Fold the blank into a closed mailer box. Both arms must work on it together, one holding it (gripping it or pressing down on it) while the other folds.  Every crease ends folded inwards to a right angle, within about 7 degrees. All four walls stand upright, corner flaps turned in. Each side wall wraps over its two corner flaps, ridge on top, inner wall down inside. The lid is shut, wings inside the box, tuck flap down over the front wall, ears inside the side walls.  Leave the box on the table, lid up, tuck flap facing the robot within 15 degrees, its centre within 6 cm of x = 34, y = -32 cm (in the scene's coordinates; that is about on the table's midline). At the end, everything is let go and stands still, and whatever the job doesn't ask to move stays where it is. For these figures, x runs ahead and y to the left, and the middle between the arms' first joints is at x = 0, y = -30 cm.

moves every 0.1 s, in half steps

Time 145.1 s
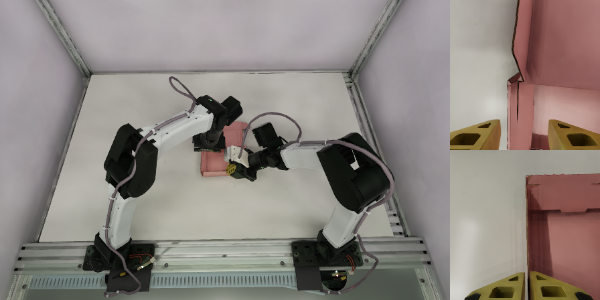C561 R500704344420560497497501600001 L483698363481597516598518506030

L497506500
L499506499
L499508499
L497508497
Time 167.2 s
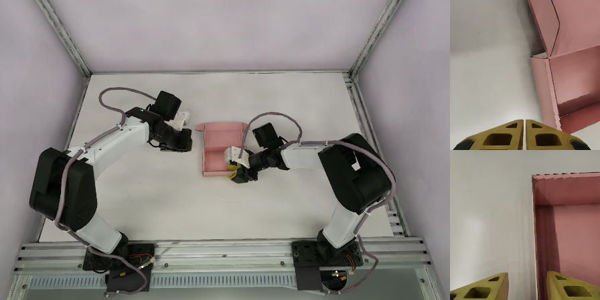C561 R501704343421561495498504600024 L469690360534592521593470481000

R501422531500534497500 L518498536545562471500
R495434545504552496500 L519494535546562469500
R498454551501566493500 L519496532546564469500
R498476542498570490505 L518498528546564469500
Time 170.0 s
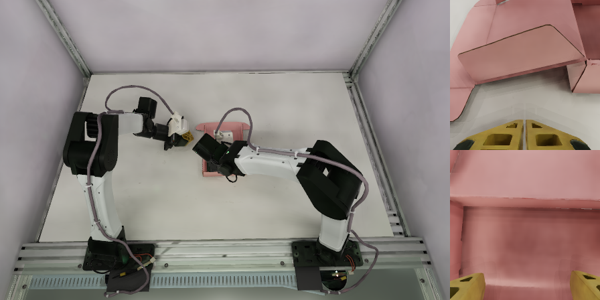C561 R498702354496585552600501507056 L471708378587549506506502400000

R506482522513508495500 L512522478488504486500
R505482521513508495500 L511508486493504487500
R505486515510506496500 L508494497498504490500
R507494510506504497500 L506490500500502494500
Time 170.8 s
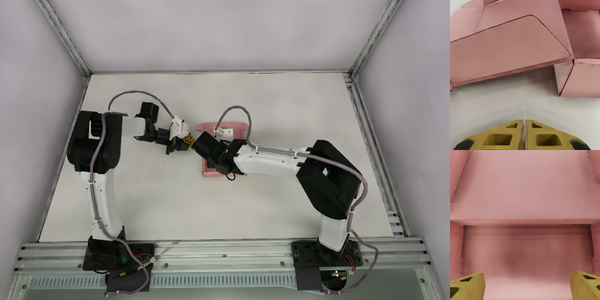C561 R499700357499582557600499504056 L473709376590544502504498400000

R501504496
R501504496
R503504497
R503504497
R501504496
R501504496
R503504497
R501504499
R503504497
R500502497
R501504499
R500502497
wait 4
R528498491486496498491
R556498479472494495491
R560494477470494496495
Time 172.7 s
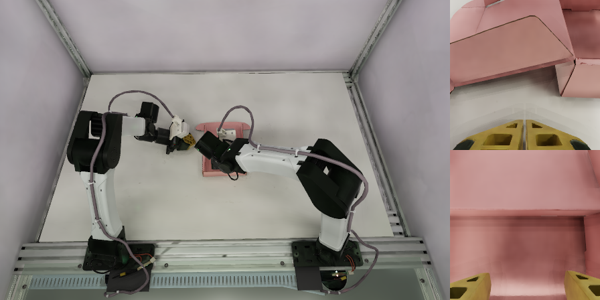C561 R503702356501586551600496503048 L473709376590544503504498400000

R566480486472494501492
R561468494475494506492
R540468496483494509500
R531482502487494507495
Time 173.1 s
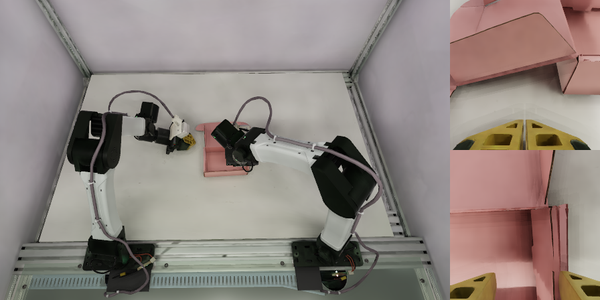C561 R513701357502591540600497501039 L473710376590544503504498400000

R523498505492494506495
R513496504494494506500
R507508501497496506500
R501518499
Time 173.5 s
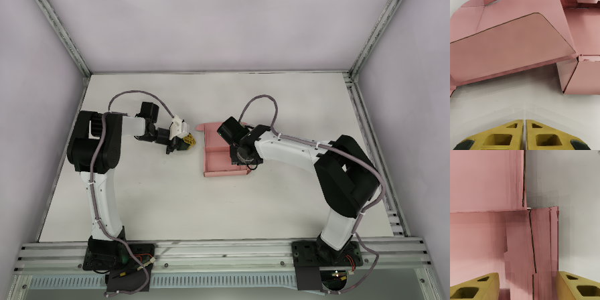C561 R516702357503592538600496502036 L473710376590544503504498400000

R496524499500496506500
R489526500500496506500
R479524502500496508500
R480526500499496507492
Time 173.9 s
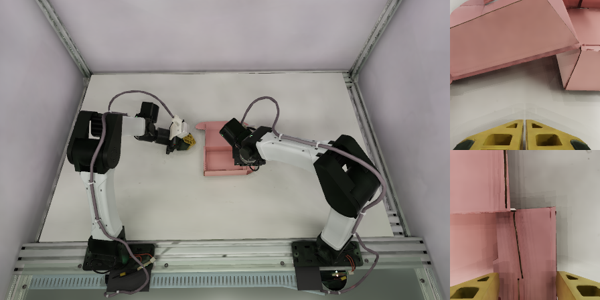C561 R519704358506592539600494500035 L473710376590544503504498400000

R482530496497496506492
R483534495497496506495
R481536493494494506491
R481536493496494504491
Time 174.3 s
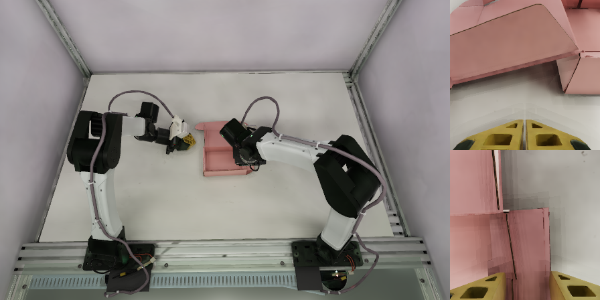C561 R520703358507591540600492500025 L473710376590544503504498400000

R480538492493494504488
R476538491493494507493
R474540489493494507491
R471540489492492509494
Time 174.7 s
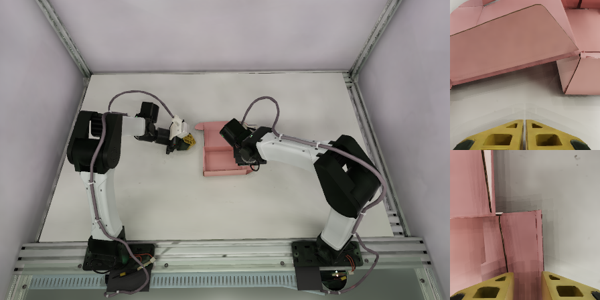C561 R521703358509591541600491499015 L473710376590544503504498400000

R470540488490492510493
R469540487490492510500
R469540487490492510500
R467540485489492512500
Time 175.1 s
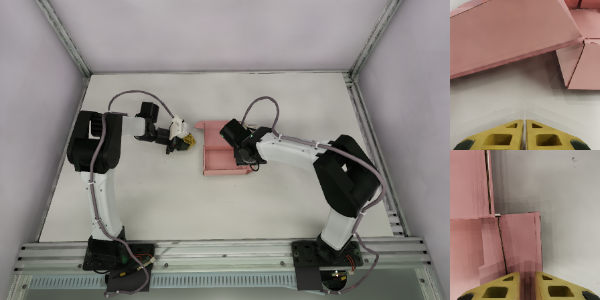C561 R521703359510590542599490499007 L473710376590544503504498400000

R467538485489492512500
R467538485489492512500
R467538485489492512500
R467538485489492512500
R467538485489492512500
R467538485489492512500
R467538485489492512500
R467538485489492512500
R467538485489492512500
R467538485489492512500
R467538485489492512500
R467538485489492512500
R467538485489492512500
R467538485489492512500
R467538485489492512500
R467538485489492512500
R467538485489492512500
R467538485489492512500
R467538485489492512500
R467538485489492512500
R467538485489492512500
R467538485489492512500
R467538485489492512500
R471532484488492513500 L484478485499500507500
R473528482488490513500 L470456471495502514500
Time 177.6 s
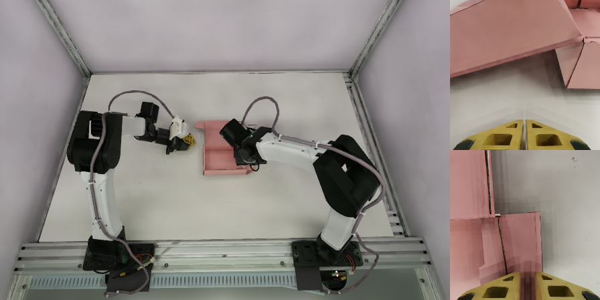C561 R521703359510590542599490499007 L473710375589545502504496400000

R474524481486490514500 L461442463492502517500
R480516481486490514500 L469420454500500517500
R483508481486492517500 L478410448507496515500
R485500478486490517500 L493422427509494514500
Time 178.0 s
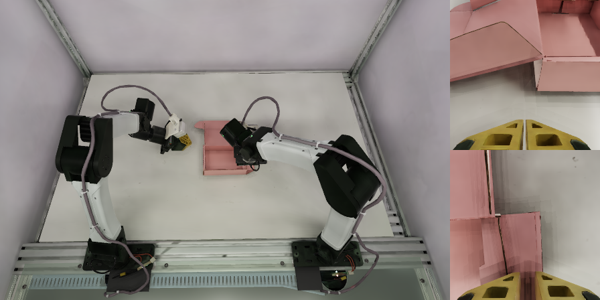C561 R521703359509591541600491499007 L470701370586552502504498400000

R487492476486490514500 L505442411503492514500
R488488478488490513500 L508464428497492511500
R491478480490492510500 L533472445500492508514
R498468482492492509500 L550476459504490507510
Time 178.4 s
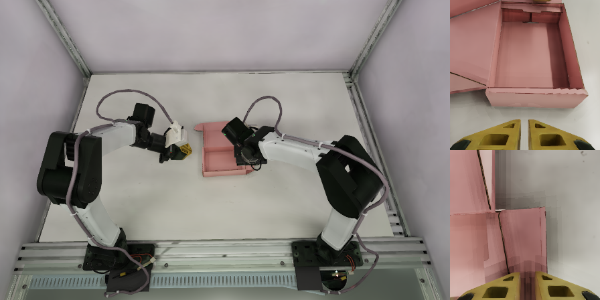C561 R520703358505592538600495501007 L473696357583556502505496400008

R501468484493494507500 L540480469506492506506
R500460492496494507518 L551478482509490503513
R497452500500496508518 L558480492510488501515
R494450506503496508510 L555486492508488500508
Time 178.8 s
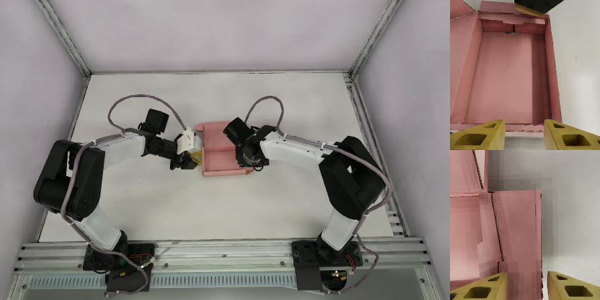C561 R522703355505594534600494502024 L482696351581559501505495400024

R490448510507496510506 L558482486508492500515
R488448513507496510506 L548478493510492498515
R486448514509496511500 L542478496511492500508
R486450514509496511500 L537478493513494498500
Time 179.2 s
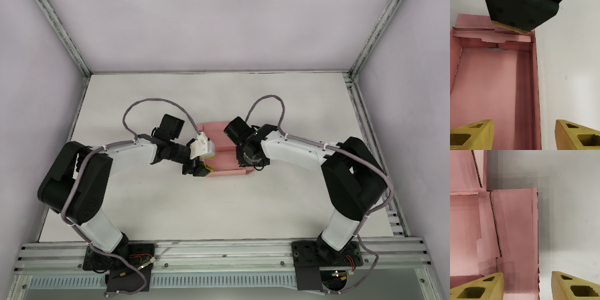C561 R522702355505594534600494502030 L490697348580560501505494400039

R486452514509496511500 L527478498511494497500
R486454514509496511500 L518480498511494497507
R486454514507496510500 L516478498511496497508
R486456514507496510500 L513480495511498497500
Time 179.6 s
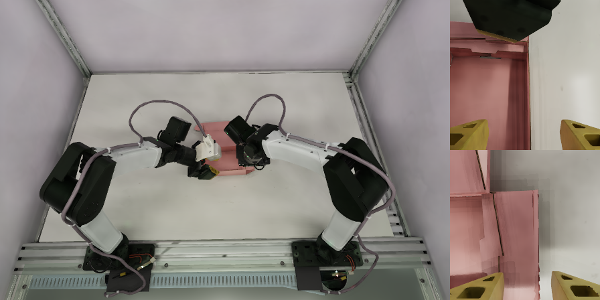C561 R522701355504594534600495502030 L495697346580561501505494400046

R486460514507498510500 L511480494511500497500
R492476509504498507500 L511480494510500496500
R497494503 L513482493508500497500
L510482496510500496500
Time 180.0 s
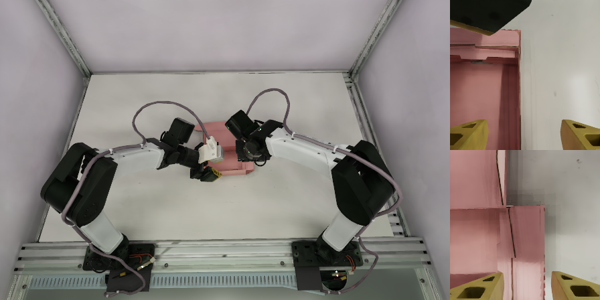C561 R520695357499593537600499503030 L497697344579561499503494400046

L506482500510498496500
L500480506511496497500
L499482504510496496500
L499482504510496496500
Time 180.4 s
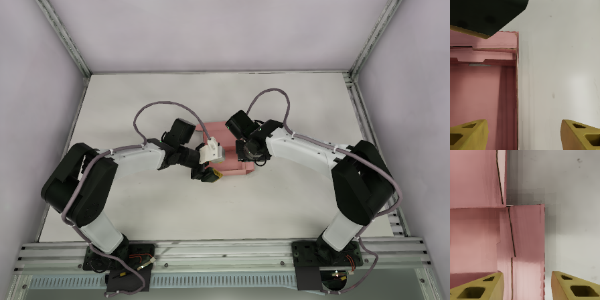C561 R520695357499593537600499504030 L497697344579561499503494400046

L499482504510496496500
L500480506508498497500
L502480507508498497500
L502488504
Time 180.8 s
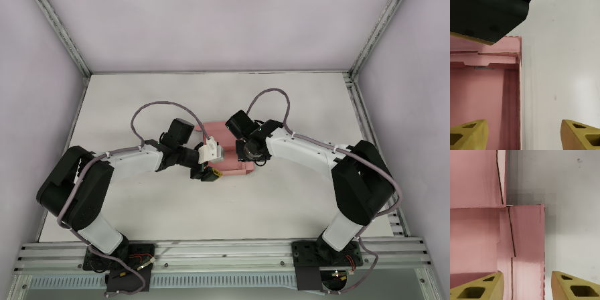C561 R520695357499593537600499504030 L497695344580560502504498400046

L501496501
hold
L499504499
L499504499
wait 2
R494500503500496514509 L506520508503494497500
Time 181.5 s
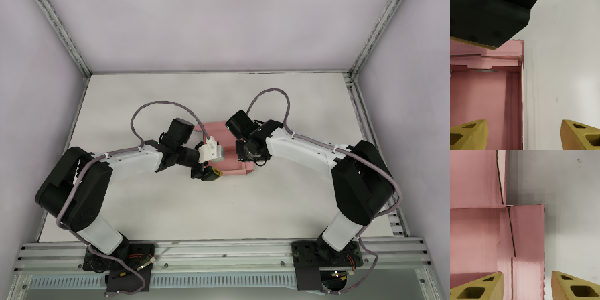C561 R520696357499593537600500504032 L498694344581559503505499400046

R489498506499490530509 L513536518507490496500
R493496507499490538514 L510552512503492497490
R493488507504490542510 L507562507499496501490
R485478507508490535505 L503552506497498503494
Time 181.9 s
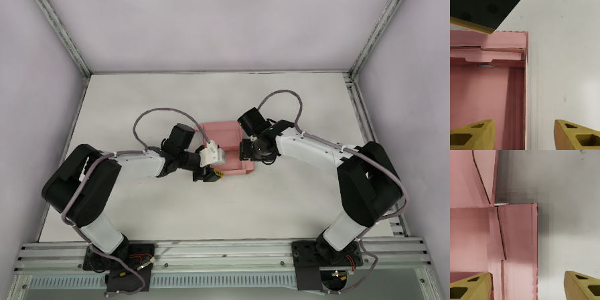C561 R523697357488594533599512504047 L498700345581558506507500400037

R476484508512490536500 L501536501
R476494508511492538500 L500524500496500502500
R482506505508494541500 L500522500
R482504507508496544500 L499522499494500503500
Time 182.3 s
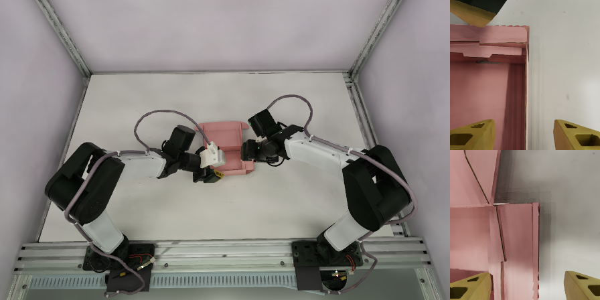C561 R523700357475591532597525503047 L498701345581558507508501400037

R476498510511496546500 L499522499494500503490
R472492509512494548500 L499522499494500503490
R472486509512494542500 L500522497494500503486
R475484509512496536500 L499522499494500503491
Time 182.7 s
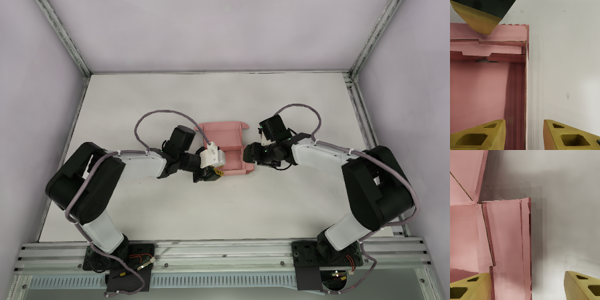C561 R523704357462587531592540502047 L498702345581559506508500400021

R476482508512496531500 L499520499494500503495
R479482505512498525500 L500512500
R486484503509498517500 L500502500500500500491
R492486500509500511500 L501498501500500500491
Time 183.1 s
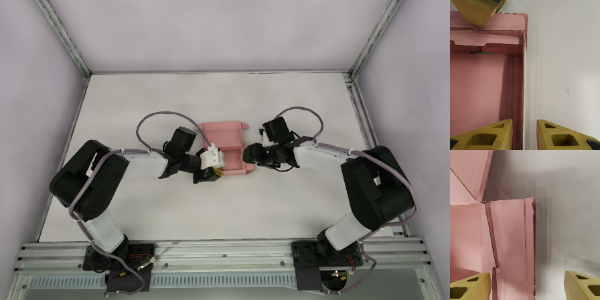C561 R523705357456584531589545503047 L498704345580560505508498400012

R494484503509500508500 L501498501500500500486
R493484502509500508500 L501498501500500500491
R493484504509500508500
R493484504509500508500
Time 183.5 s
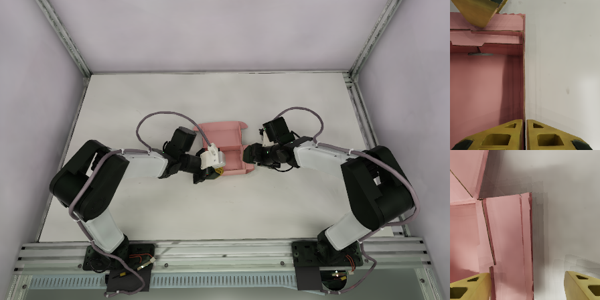C561 R523705357456584531589546503047 L498704345580560505508498400001

R492484503509500508500
R492484503509500508500
R493484504507500507500
R493486504504500507500
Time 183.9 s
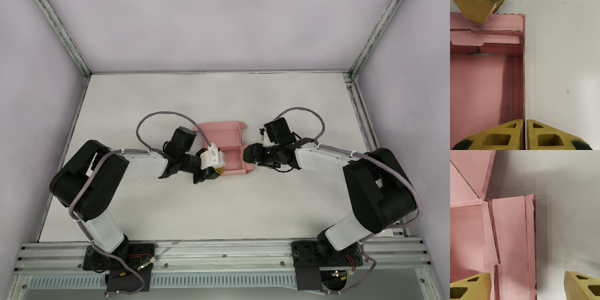C561 R522704357455583533588547504047 L498704345580560505508498400001

R494492503503500506500
hold
hold
hold
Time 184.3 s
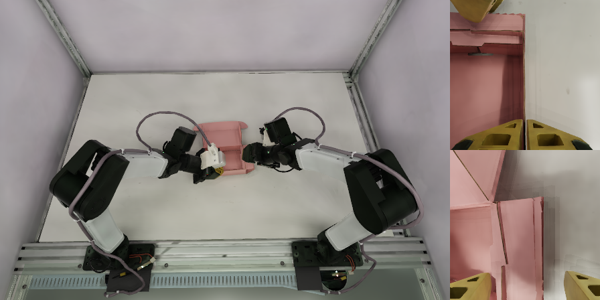C561 R522703357453581534587549504047 L498704345580560505508499400001

hold
hold
hold
hold
R486500500
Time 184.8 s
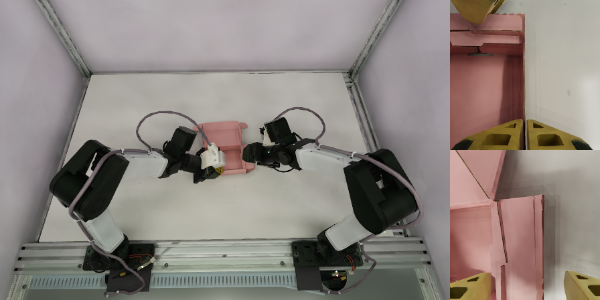C561 R522703357453581534587549504047 L498704345580560505508499400001

R475498501500504500500
R473498502
R469496504501502501500
R470496508503502503500
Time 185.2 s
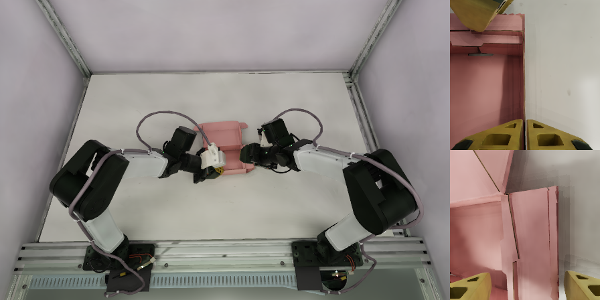C561 R519703356451581533586551502047 L498704345580560506508499400001

R472496509
R476496510504500501500
R476500510
R476500510
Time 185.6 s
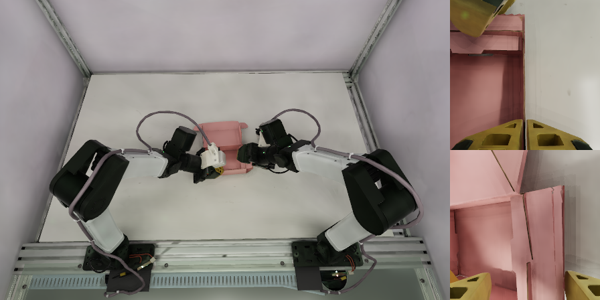C561 R517702356450579534585553503047 L498704345580560506508499400001

R475502509
R478504509
R479504513
R482504513
